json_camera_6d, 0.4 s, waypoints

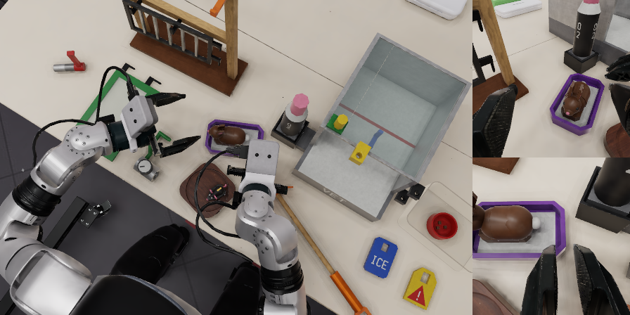R 44 -2 824, 9 -59 80, 99 13 -2, 16. L -87 -70 769, 90 -28 32, 36 91 -22, 76. Camera 849, 0 -24 -97
{"right": {"position": [0.044, -0.002, 0.824], "rotation": [0.091, -0.798, -0.596, 0.992, 0.127, -0.018], "gripper": 0.016}, "left": {"position": [-0.087, -0.070, 0.769], "rotation": [0.227, -0.313, -0.922, 0.362, 0.906, -0.219], "gripper": 0.076}}

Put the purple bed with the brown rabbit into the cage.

{"right": {"position": [0.046, -0.014, 0.839], "rotation": [0.083, -0.802, -0.591, 0.992, 0.124, -0.029], "gripper": 0.015}, "left": {"position": [-0.087, -0.070, 0.769], "rotation": [0.227, -0.313, -0.922, 0.362, 0.906, -0.219], "gripper": 0.076}}
